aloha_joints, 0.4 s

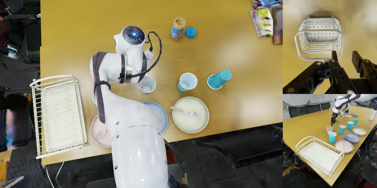R joints -15 39 9 -82 9 130 -65, 757 -57 154, 16 20 -97, -77 64 0, 32. Camera 433 -97 864, 22 -3 -98, -22 -98 -2
[-0.260, 0.689, 0.165, -1.439, 0.159, 2.270, -1.139, 0.36]

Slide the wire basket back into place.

[-0.260, 0.773, 0.179, -1.415, 0.152, 2.321, -1.191, 0.36]
